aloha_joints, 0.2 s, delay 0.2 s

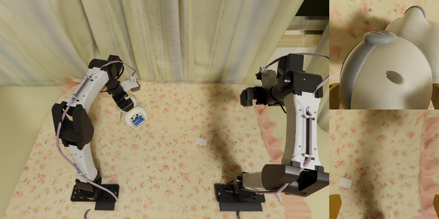R joints -12 77 97 -83 -6 -12, 279 -349 297, 47 2 -88, 3 -100 -1, 94. L joints -12 111 107 -79 11 44, 375 199 159, 8 -20 -98, -83 -55 5, 87. Camera -169 -1 877, 57 1 -82, 1 -100 -1
[-0.214, 1.934, 1.859, -1.382, 0.191, 0.762, 0.93, -0.208, 1.346, 1.688, -1.442, -0.110, -0.208, 1.00]

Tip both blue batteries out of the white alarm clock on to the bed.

[-0.249, 1.846, 1.834, -1.240, 0.015, 1.018, 0.50, -0.208, 1.346, 1.688, -1.442, -0.110, -0.208, 1.00]
